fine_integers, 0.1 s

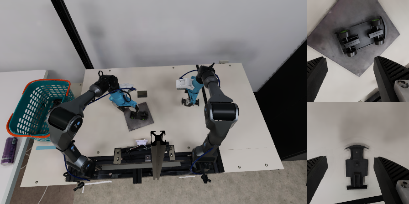R 337 -262 214, 7 19 -98, 98 -17 4, 72. L 265 66 217, -12 -26 -96, -45 -84 29, 68. Camera -172 -49 1061, 50 -2 -86, -5 -100 -1
33723,-26219,21423,-23134,-19547,-2785,7250,26548,6591,21665,27694,-6908,-852,6786

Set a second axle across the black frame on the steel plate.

34520,-29924,19084,-22621,-19515,-2395,7364,26909,4649,21175,25459,-13967,369,6818
